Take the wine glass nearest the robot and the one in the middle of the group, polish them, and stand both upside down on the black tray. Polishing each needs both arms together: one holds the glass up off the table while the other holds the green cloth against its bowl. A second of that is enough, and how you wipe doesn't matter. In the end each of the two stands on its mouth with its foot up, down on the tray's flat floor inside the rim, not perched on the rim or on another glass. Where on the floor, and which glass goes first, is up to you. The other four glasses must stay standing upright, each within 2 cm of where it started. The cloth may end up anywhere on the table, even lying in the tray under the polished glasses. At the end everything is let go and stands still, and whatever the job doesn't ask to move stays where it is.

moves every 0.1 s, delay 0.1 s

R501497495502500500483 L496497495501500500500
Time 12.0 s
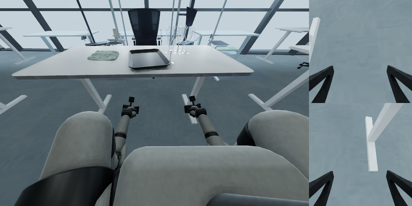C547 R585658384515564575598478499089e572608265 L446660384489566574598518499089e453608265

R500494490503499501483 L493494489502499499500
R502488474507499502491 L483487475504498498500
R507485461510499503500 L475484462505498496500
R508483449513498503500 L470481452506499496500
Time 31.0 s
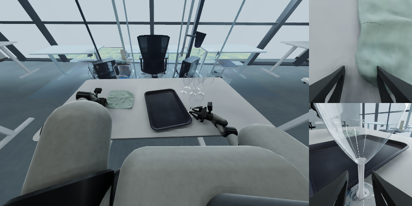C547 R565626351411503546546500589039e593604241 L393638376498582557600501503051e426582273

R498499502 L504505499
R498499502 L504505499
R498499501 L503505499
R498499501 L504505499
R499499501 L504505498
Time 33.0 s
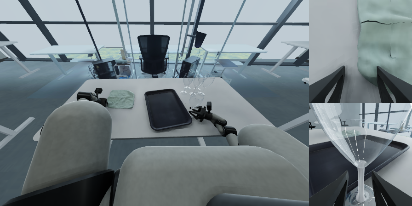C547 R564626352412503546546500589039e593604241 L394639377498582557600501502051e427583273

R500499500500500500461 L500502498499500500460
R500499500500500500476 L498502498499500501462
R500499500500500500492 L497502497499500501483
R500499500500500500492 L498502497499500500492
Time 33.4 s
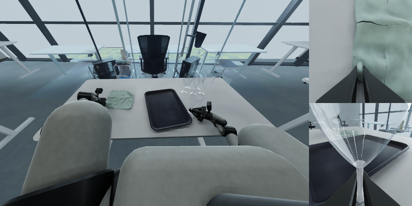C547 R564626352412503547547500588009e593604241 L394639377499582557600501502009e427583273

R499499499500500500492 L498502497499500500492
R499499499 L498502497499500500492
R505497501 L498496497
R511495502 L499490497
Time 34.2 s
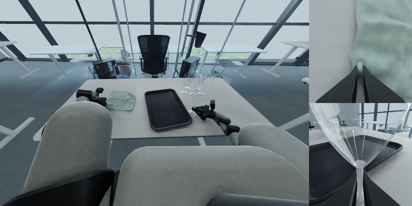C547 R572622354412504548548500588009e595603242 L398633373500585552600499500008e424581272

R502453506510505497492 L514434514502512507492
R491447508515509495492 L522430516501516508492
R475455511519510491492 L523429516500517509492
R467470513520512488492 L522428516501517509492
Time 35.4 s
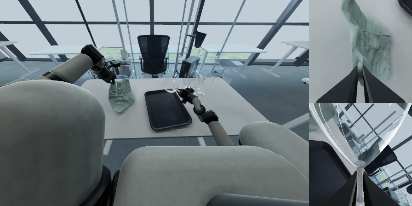C547 R531592371441503581545418536009e585607249 L432585380504592540578522441008e419542280

R439475517516506481492 L533444514506514508492
R440477518515505482492 L533446512505514508492
R440482518513505482492e480490544 L534450511504515507492
R438482516512504483492e476488544 L532451511504514507492
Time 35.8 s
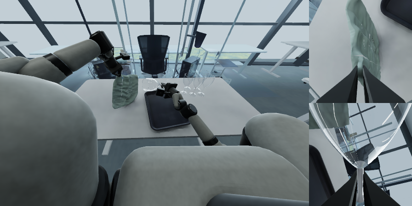C547 R509586376448502585525405517009e578607261 L444574383503592539565528429008e422532283

R442480515511503484492 L522458509505510505492
R448481515510503486492 L516466508505507503492
R462486510507501490492 L507477505504504502492
R475490506504501494492 L502482504503501502492
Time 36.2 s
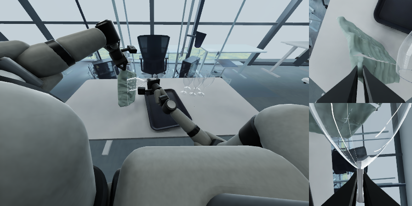C547 R486581381451500587504400502009e568603275 L452566385503592540555532423008e426526285

R490495504502501497492 L501483503503501501492
R496497502 L501482503504501501492
L500482503504501500492
L500483503504501500492
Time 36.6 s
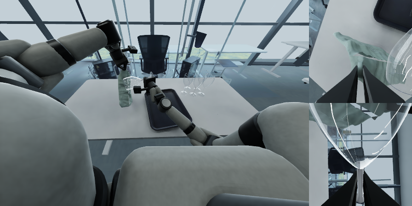C547 R483579382453499588500400499009e565601279 L452566385502592540554532422008e426526286

L500485503503501501492
L501490502
L501495501
hold
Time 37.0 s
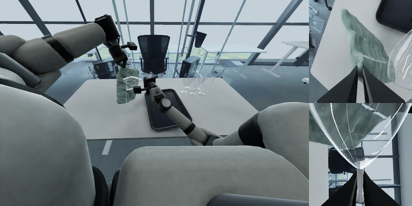C547 R483579382453499588500400499009e565601279 L452562385502591542554535423008e426525285

hold
hold
hold
hold
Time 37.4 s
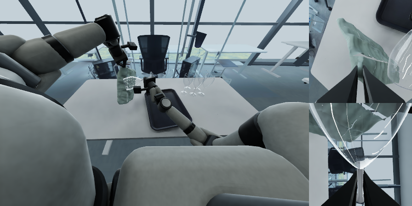C547 R483579382452499588500400499009e565601279 L452562386502591542553535423008e426524285

hold
hold
hold
hold
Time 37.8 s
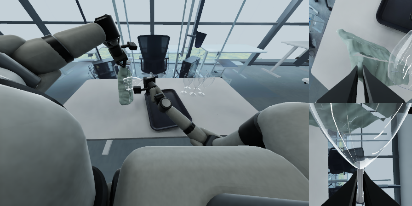C547 R483579382452499588500400499009e565601279 L452561386502590543553535423008e426524285

hold
hold
hold
hold
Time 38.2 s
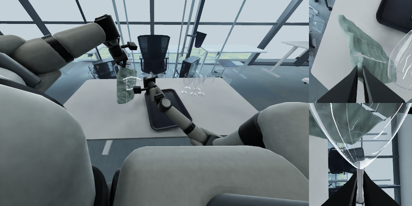C547 R482579382452499588500400499009e565601279 L452562386502591542553535423008e426524285

hold
hold
hold
hold
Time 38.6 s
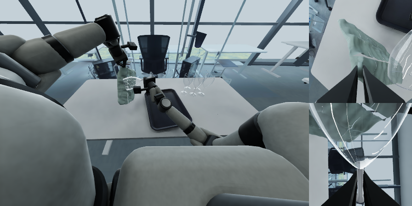C547 R482579382452499588500400499009e565601279 L452562386502591542553535423008e426524285

hold
hold
hold
hold
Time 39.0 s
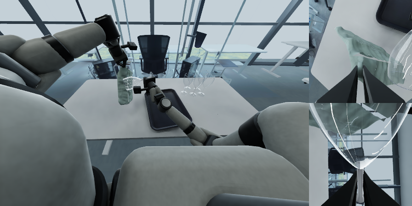C547 R482579382452499588500400499009e565601279 L452562386502591542553535423008e426524285

hold
hold
hold
hold
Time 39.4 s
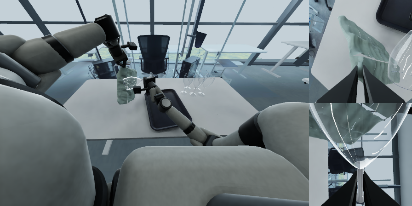C547 R482579382452499588500400499009e565601279 L452562386502591542553535423008e426524285

hold
hold
hold
hold
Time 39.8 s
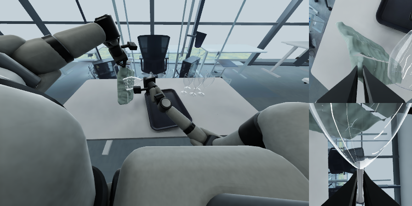C547 R482579382452499588500400499009e565601279 L452562386502591542553535423008e426524285

hold
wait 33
L502500497
L504500494
L511499487
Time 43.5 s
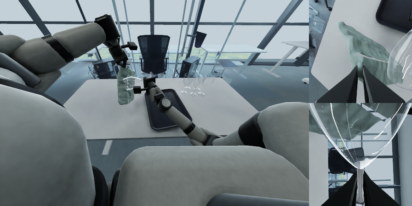C547 R482579382452499588500400499009e565601279 L454561385502590543553535423008e426524285

L513500482
L515502480
L513504481
L510504484
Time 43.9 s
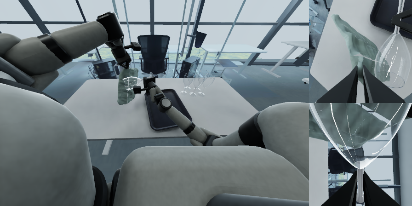C547 R482579382452499588500400499009e565601279 L460561378502590543553535423008e425524283

L509503486
L508503486
L509502486
L502502487
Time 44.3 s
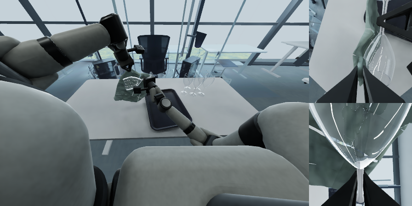C547 R482579382452499588500400499009e565601279 L463563373502590543552535423008e423525282

L496501488e494494490
L489501490e493491487
L487498492
L493497496
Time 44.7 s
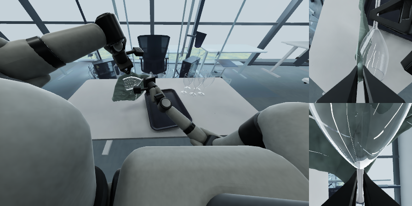C547 R482579382452499588500400499009e565601279 L461564368502591542553535423008e421524279

L498498498
L505498503
L511498506
L511498509
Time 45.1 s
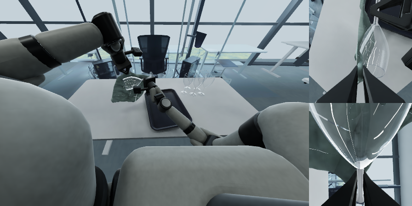C547 R482579382452499588500400499009e565601279 L461564368502591542553535423008e421523278

L507497511e509492507
L497496512e507489502
L492493513
L488492512
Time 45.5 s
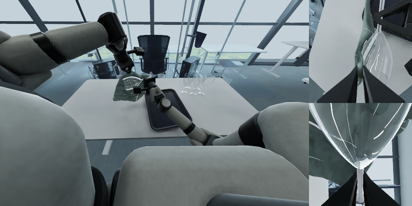C547 R482579382452499588500400499009e565601279 L462563372502591542553535423008e424522280

L488496511
L488497515
L488497518
L489498520
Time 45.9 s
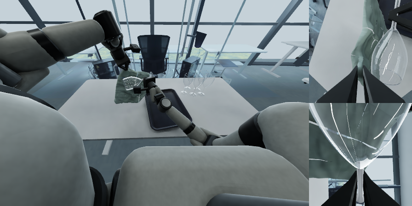C547 R482579382452499588500400499009e565601279 L456562379502591542553535423008e425520281

L489498522
L493498516
L496498510
L500498505
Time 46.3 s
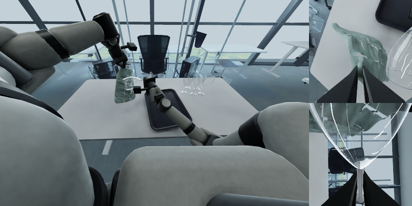C547 R482579382452499588500400499009e565601279 L452562385502591542554535423008e427521284

L500498502
hold
hold
hold
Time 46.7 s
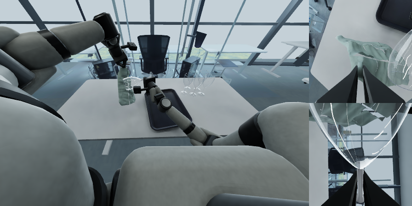C547 R482579382452499588500400499009e565601279 L452562385502591542553535423008e427521284

hold
hold
hold
hold
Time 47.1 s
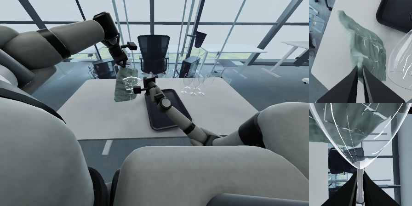C547 R482579382452499588500400499009e565601279 L452562385502590542553535423008e427521284

hold
hold
hold
hold
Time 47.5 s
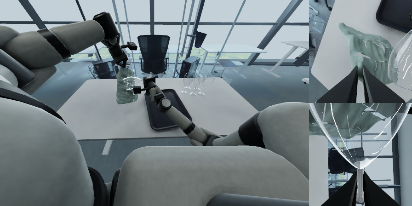C547 R482579382452499588500400499009e565601279 L452562385502591542553535423008e427521284

hold
hold
hold
hold
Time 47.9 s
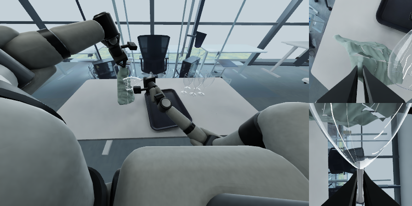C547 R482579382452499588500400499009e565601279 L452562385502591542553535423008e427521284

hold
R503500501502500497492
R507501502503501494492
R517505506508503485492
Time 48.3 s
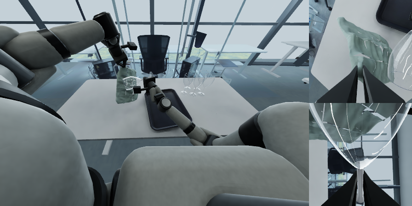C547 R483578382452499588498400497009e567600279 L452562385502591542553535423008e427521284

R526510509511504479492
R531512510512504474492
R532512511513505472492
R533511512513505471492
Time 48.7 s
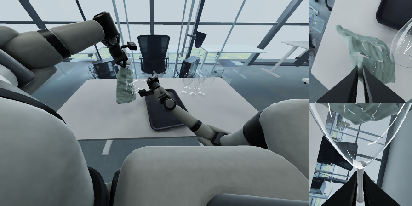C547 R491581385456498590470406484009e574596281 L452562385502591542553535423008e427521284

R533511511513505471492
R533511510512505471492
R534512511511505471492
R534511511511505471492
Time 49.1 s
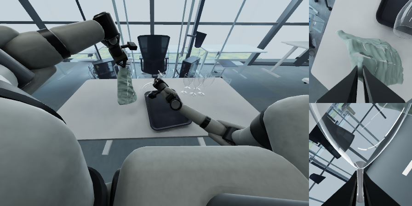C547 R503585390462497592436429471009e584589284 L452562385502591542553535423008e427521284

R535510512511506470492
R534510511511506470492e521466509
R535510511510506470492e519462511
R536507513510506472492
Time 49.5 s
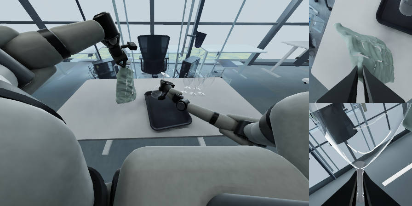C547 R516592393467499594410471468009e592578287 L452562385502591542553535423008e427521284

R536505514511506474492
R523517508507504482492e501473511
R516525505503502489492
R509517505502502495492
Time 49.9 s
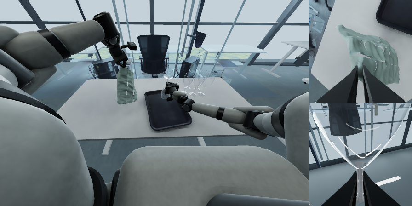C547 R526601397472499596404499472009e594568290 L452562385502591542553535423008e427521284

R501508502e491494508
R498503501
R500503502
R504502502
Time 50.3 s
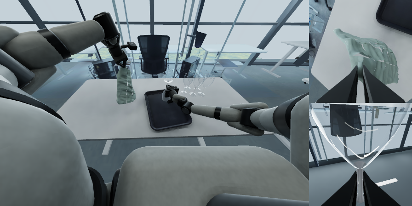C547 R525604397472497596404501472009e591567292 L452562385502591542553535423008e427521284

R505502502e498495503
R504501502e498494503
R504501501
R504501501
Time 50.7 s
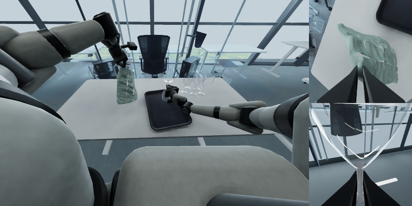C547 R525604398472497596404501472009e591566293 L452562385502591542553535423008e427521284

R504501500
R504501500
R503501500
hold
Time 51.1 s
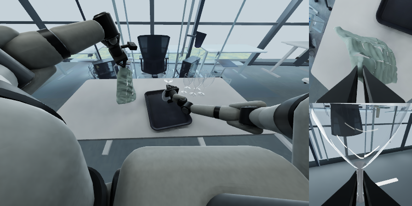C547 R526604398472497596404501472009e591566293 L452562385502591542553535423008e427521284

hold
hold
hold
hold
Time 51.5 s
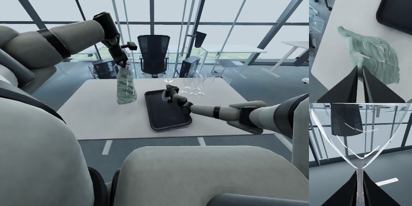C547 R526604398473497596404500473009e591566293 L452562385502591542553535423008e427521284

hold
hold
hold
hold
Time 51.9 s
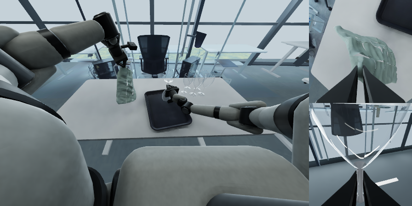C547 R526604398473497596404500473009e591566293 L452562385502591542553535423008e427521284

hold
hold
hold
hold
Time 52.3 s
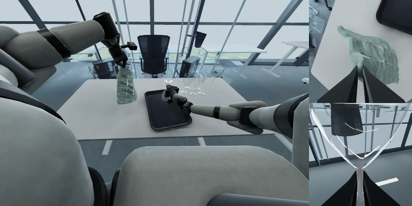C547 R526604398473497596404500473009e591566293 L452562385502591542553535423008e427521284

hold
hold
hold
hold
